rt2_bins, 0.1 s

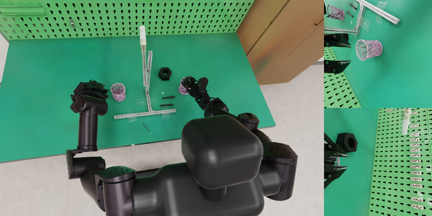R 651 -210 130, 94 23 -24, 23 -97 0, 21. L 574 318 205, 49 -37 -79, 75 65 16, 29. Camera 7 184 1154, 40 -17 -90, -15 -98 11

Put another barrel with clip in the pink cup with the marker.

0 129 129 132 129 128 128 207 128 128 128 128 128 128 188
